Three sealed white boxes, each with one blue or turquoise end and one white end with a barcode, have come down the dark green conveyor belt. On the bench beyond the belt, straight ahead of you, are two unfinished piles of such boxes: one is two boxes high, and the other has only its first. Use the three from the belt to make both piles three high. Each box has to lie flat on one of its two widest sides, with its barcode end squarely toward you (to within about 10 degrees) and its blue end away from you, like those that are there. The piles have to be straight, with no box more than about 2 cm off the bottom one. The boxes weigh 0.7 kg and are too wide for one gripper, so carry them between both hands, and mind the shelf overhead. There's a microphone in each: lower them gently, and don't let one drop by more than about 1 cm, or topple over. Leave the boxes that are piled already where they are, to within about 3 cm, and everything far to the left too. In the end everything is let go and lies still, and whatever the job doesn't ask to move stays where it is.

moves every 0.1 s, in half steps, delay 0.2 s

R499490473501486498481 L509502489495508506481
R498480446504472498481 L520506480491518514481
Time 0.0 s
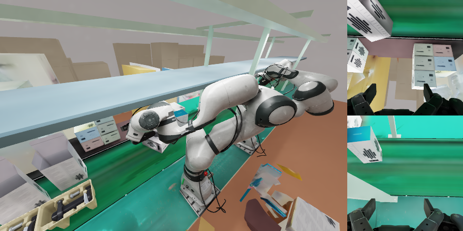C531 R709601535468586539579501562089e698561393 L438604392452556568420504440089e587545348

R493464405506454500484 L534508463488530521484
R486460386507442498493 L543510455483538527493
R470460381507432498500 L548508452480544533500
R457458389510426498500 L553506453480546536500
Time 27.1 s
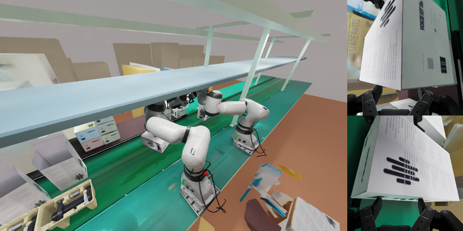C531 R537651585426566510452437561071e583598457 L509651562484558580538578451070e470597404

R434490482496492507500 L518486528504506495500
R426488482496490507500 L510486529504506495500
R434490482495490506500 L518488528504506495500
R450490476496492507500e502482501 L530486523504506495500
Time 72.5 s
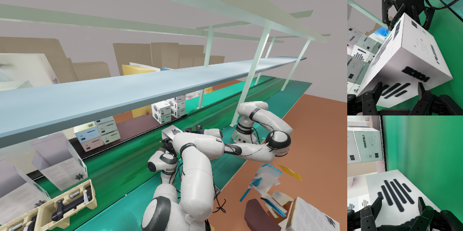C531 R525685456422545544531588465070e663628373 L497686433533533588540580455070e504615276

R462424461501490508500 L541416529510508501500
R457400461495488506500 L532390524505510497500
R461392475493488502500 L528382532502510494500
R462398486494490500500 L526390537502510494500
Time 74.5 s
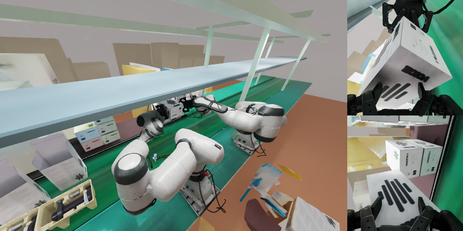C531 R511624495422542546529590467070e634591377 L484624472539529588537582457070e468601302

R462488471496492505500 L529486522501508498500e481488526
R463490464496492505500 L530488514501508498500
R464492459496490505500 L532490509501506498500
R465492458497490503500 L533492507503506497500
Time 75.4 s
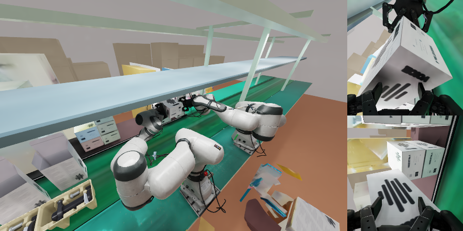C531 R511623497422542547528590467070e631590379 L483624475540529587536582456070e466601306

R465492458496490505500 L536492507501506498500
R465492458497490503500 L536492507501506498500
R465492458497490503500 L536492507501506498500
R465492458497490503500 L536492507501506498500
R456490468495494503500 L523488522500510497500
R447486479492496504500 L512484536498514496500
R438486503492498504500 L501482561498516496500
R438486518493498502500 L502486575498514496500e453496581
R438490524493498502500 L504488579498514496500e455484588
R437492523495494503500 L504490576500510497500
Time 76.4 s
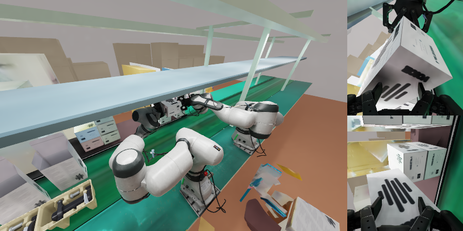C531 R507622502424543549527589464070e627588382 L479622482545530584535581453070e462603311

R434492523496490505500 L502492572501508498500
R435496524497490503500 L506496570
R434496526497490503500 L505498575
R431496526496490505500 L504498576e481488578
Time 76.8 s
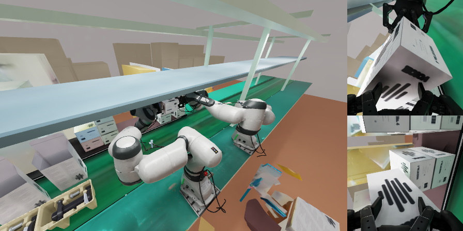C531 R502622515426544550527588462070e615588389 L473622495547531582534580450070e456601326

R433496524496490505500 L504496574e485486577
R431496526498490506500 L504496574
R430496525499490504500 L502498575
R430498522499490504500 L502500572
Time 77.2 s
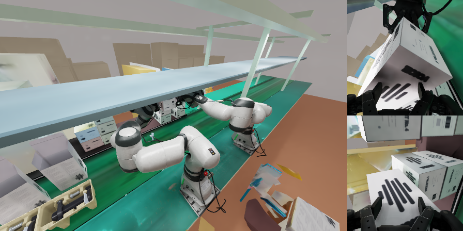C531 R497623528426545551527588461070e605590398 L468623508548531582534580451070e452600339

R430494525497490503500 L502498575
R430492522498490506500 L501496574501504498500e500494575
R431492518496490505500 L502494569e503490571
R442492498498490506500e483494533 L513494550
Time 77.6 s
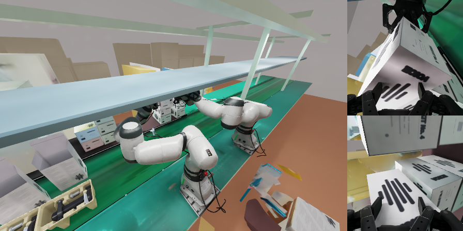C531 R491624541426545551527588462070e597593408 L462624521548531582534580451070e451601351

R447492489496490505500 L516494540
R447490482496490505500 L517494533
R447490489499490504500 L515494538
R449490489499490504500 L519492537e506490539
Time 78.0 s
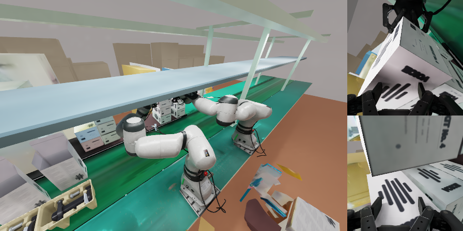C531 R487625549426545550527588461070e592593416 L458625529547531582534580450070e452600360

R454490477499490504500 L524492525e505484525
R457496464496490505500 L528496513
R460500461496490505500 L530502507
R462504461496490505500 L532506509
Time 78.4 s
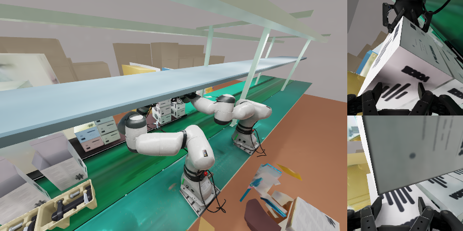C531 R484625553426545550527588462070e590593420 L455625533547531583534580451070e452599365

R461502462496490505500 L532504509500504497500
R462504461495490503500e503486500 L532506509
R462510461493490502500e502484501 L532512509497504495500
R462508461493490499500 L532512509497504495500e504484514
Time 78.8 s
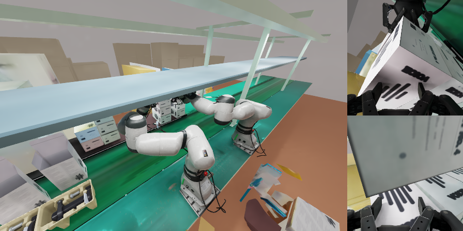C531 R484626553426545550527588461070e590593420 L455627533548531582534580450070e452599365

R461502462494490500500 L532506509e504484514
R461502462496490502500 L534504510
R463504464495490503500 L532504509
R464502462495490503500 L532504509
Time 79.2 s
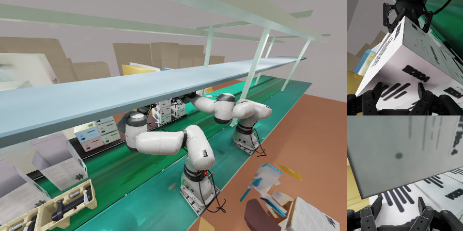C531 R484627553427546550528587460070e590592421 L455628533548531582535579449070e453598365

R464502462495490503500 L532504509
R464502462496490502500 L532504509
R464502462496490502500 L532504509
R464502462496490502500 L532504509
R464502462496490502500 L532504509
R464502462496490502500 L532504509
R464502462495490503500 L532504509
R464502462495490503500 L532504509
R469502469496492502500 L525504505
R473502473497492503500 L519504503498502499500
R478502476496494502500 L513504500
R481502479496494502500 L510504498
R486502483 L504504495500500500500
R490502487499496502500 L501504493
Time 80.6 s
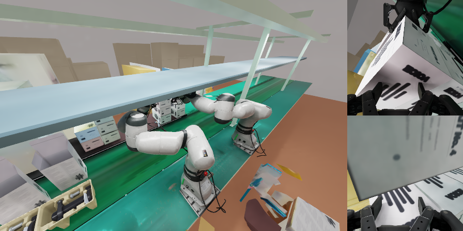C531 R485627553427546550528587460070e590592421 L455628533548531582536578449070e453597365

R493502489 L496504492e500488494
R493502489 L496504492e501488496
R493502489 L497504495
R493502489 L495502496
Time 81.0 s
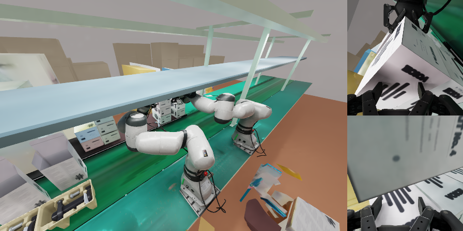C531 R485627553426546549528587460070e590591421 L455628533548530582536578449070e453597365

R493502489 L495504496
R493502489 L494504498
R493502489 L494504498
R493502489 L494502498
R493502489
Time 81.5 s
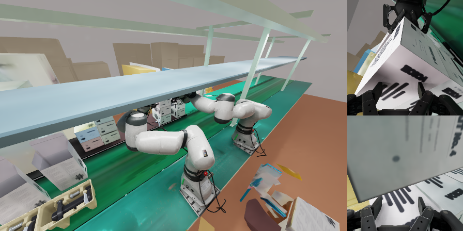C531 R485627553426546549528587460070e590591421 L455628532548531582536578449070e453596365

R493502489
R493502489
R493502489
R493502489
R493502489
R503502497 L494500495
R513502503 L489500491
R520502498 L487504478
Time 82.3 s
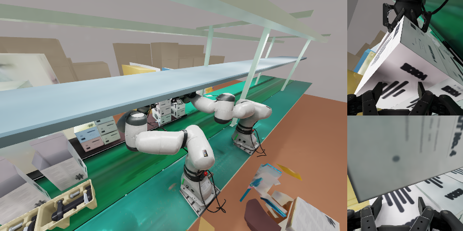C531 R485627553426546549528587460070e590591421 L455628532548531582536578449070e453596364

R520496488 L493506471
R525498464 L500514450
R536500454 L506518434
R531500466 L504514446
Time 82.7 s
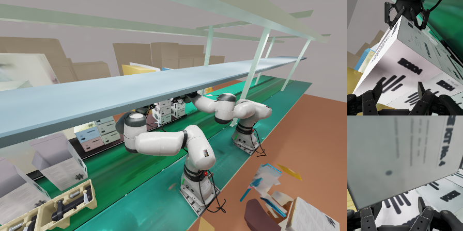C531 R488628552426547548528587459070e591591419 L453629528548532582536578449070e452596361

R530498468 L504512449
R534500469 L504514449e503496450
R533500470 L504512454e503496456
R534498463 L503514443
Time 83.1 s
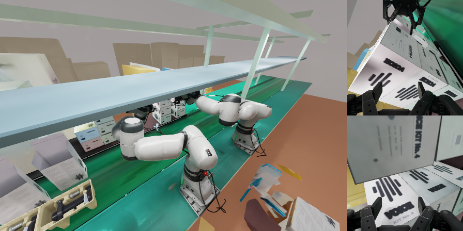C531 R495629545426547549528587459070e596589410 L453633515548532582535578449070e452596349

R535500467 L505512444
R535502474 L504512454
R530498473 L502512454
R526496478 L505508465
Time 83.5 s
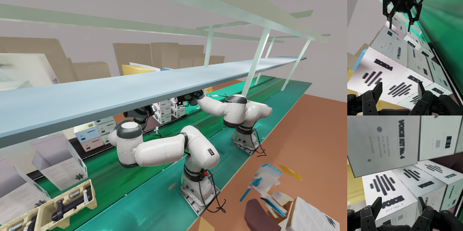C531 R503630538426546549528587459070e601588404 L453637504548532582536578449070e453596339

R528500482 L505508465
R522498480 L501506467
R514498486 L502504478
R512498489 L504504485
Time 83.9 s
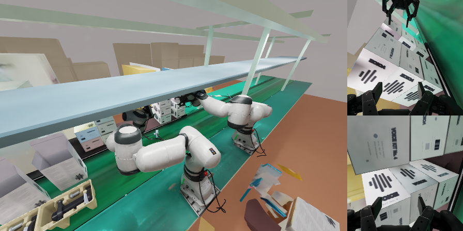C531 R508630535426546549528587459070e604587399 L454639497548532582536578449070e454596333

R509498492 L503502487
R511498491 L500502484
R511498491 L500502484e504494485
R512498489 L503502487e505492488
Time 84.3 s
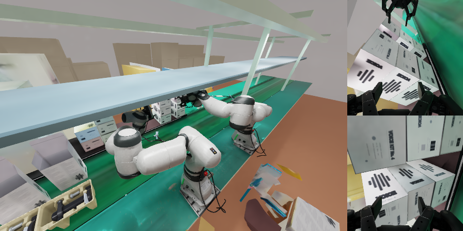C531 R510630533426546549528587459070e606586397 L454640494548532582536578449070e455596329

R511498491 L503502487
R506496492 L501498490
R503496497 L501498496
hold
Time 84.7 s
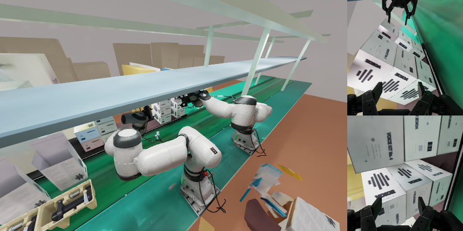C531 R512630532426546549528587459070e608586396 L454640492548532582536578449070e455596328

hold
hold
hold
hold
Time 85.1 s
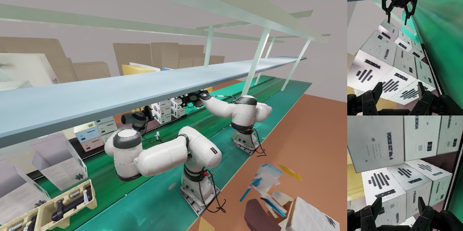C531 R512630532426546548528587460070e608586396 L454640492548532582536578449070e456596327

hold
hold
hold
hold
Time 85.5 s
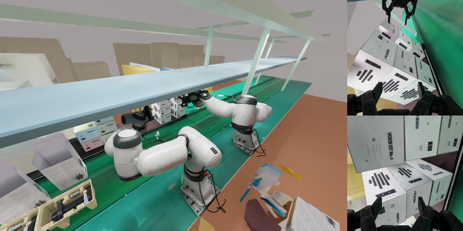C531 R512630532425546548528587460070e608586396 L454640492548531582536578449070e456596327

hold
hold
hold
hold
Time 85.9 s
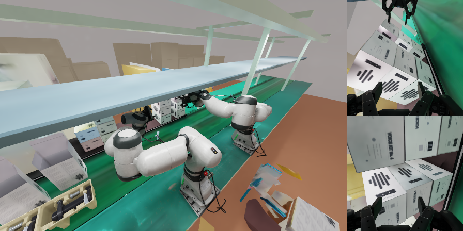C531 R512630532425546548528587460070e608586396 L454640492548531582536578449070e456596327

hold
hold
hold
hold
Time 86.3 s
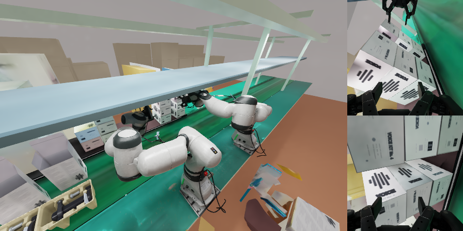C531 R512630532425546548528587460070e608586396 L454640492548531582536578449070e456596327

hold
hold
hold
hold
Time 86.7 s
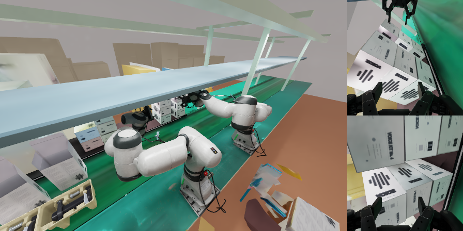C531 R512630532425546548528587460070e608586396 L454640492548531582536578449070e455596327

done
